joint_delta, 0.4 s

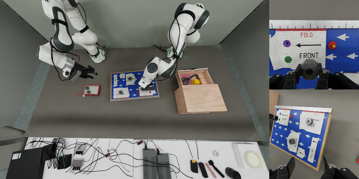R joints -2 -17 7 -129 38 112 -25, 460 -343 367, 1 55 -84, 29 -80 -52, 60. L joints -40 22 2 -101 -7 125 -41, 502 95 207, -3 -9 -100, 10 -99 9, 39. Camera 833 38 1054, -33 -4 -94, 0 100 -4

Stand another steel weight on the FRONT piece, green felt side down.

R433543526635196422734501 L476588519580552485475461
